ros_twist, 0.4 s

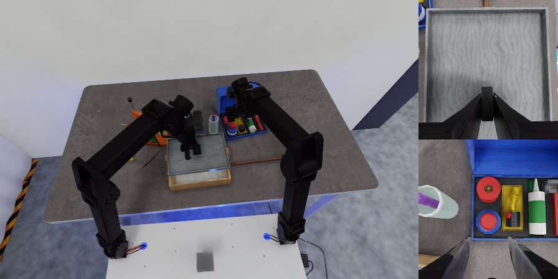R 454 -173 162, 44 7 -90, 17 -98 0, 40. L 298 5 192, 2 -42 -91, -100 -5 0, 10. Camera -127 -16 881, 55 -4 -83, -8 -100 -1

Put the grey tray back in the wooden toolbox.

right_twist: {linear: {x: 0.000, y: 0.000, z: 0.000}, angular: {x: 0.00, y: 0.00, z: 0.00}}
right_gripper: {position: 0.040}
left_twist: {linear: {x: -0.001, y: 0.001, z: -0.092}, angular: {x: 0.00, y: 0.00, z: 0.00}}
left_gripper: {position: 0.000}
